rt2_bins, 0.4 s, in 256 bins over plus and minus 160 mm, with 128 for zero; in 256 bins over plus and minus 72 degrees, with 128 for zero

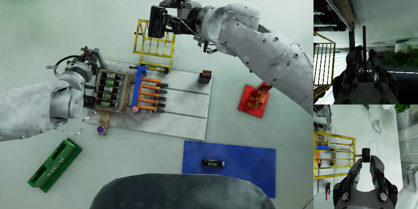R 626 -17 256, 51 63 -58, 81 -13 58, 21. L 561 217 88, 73 -12 -67, 15 99 0, 15. Camera 183 5 1028, 24 0 -97, 0 -100 0

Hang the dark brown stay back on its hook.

0 123 129 129 128 128 128 236 100 127 146 130 139 128 224
